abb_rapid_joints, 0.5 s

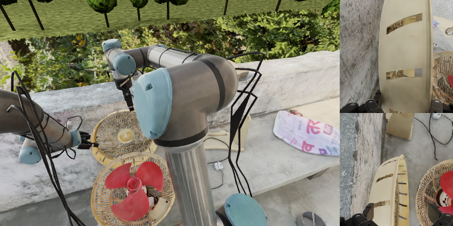R joints 106 -65 76 -97 -94 -80, 591 40 404, -5 -9 -99, -99 -11 6, 88. L joints 100 -51 110 -146 -146 -99, 566 260 207, 11 -82 -56, -95 -25 19, 65. Camera -121 -1 937, 74 -17 -65, -23 -97 0
T_ROB_R: MoveAbsJ [106.2,-64.8,75.8,-97.1,-94.2,-80.0], vmax, fine, tool0;
T_ROB_R: g_MoveTo 87.6;
T_ROB_L: MoveAbsJ [100.0,-51.2,110.3,-145.9,-146.1,-98.8], vmax, fine, tool0;
T_ROB_L: g_MoveTo 65.0;

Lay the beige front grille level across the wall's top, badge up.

T_ROB_L: MoveAbsJ [100.1,-52.6,114.0,-151.4,-146.2,-98.7], vmax, fine, tool0;
T_ROB_L: g_MoveTo 24.1;
